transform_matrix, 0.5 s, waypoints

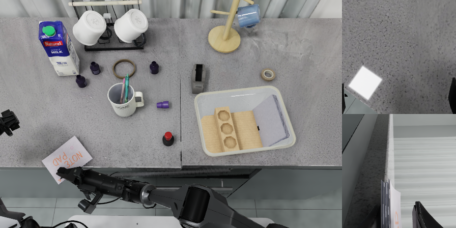R 193 338 10, 22 97 0, 0 0 100, 24. L 272 487 160, 37 28 -88, 57 -82 -3, 84. Camera -3 8 849, 44 0 -90, 1 -100 1
right matrix: -0.975 -0.004 0.224 0.193 0.224 0.000 0.975 0.338 -0.004 1.000 0.001 0.010; gripper: 0.024
left matrix: 0.736 0.565 0.372 0.272 0.490 -0.824 0.283 0.487 0.466 -0.026 -0.884 0.160; gripper: 0.084

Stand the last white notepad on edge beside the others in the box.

right matrix: -0.976 -0.009 0.220 0.193 0.220 -0.009 0.975 0.340 -0.007 1.000 0.011 0.014; gripper: 0.000
